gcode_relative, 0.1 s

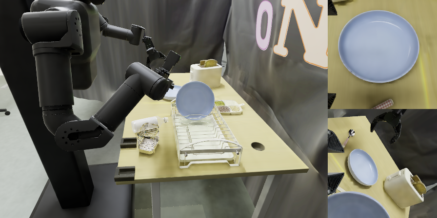R 358 40 258, 22 90 -37, 82 -38 -42, 32. L 357 508 139, 35 -19 -92, -93 4 -37, 108. Camera 269 -828 614, 7 86 -50, 100 -8 0

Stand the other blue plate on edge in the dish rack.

T1 G91 G1 X0.0 Y0.0 Z0.0 A0.0 B0.0 C0.0 S32.2
T2 G91 G1 X-7.1 Y-3.9 Z-11.4 A3.2 B2.1 C-6.4 S108.0
